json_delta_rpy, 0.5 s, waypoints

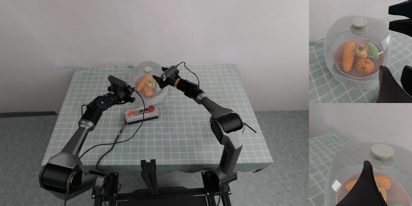R 499 -11 233, 68 72 -14, 73 -68 1, 67. L 371 131 270, 75 -48 -47, -54 -84 0, 17. Camera -107 10 884, 54 1 -84, -2 -100 -2

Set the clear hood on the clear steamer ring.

{"done": true}
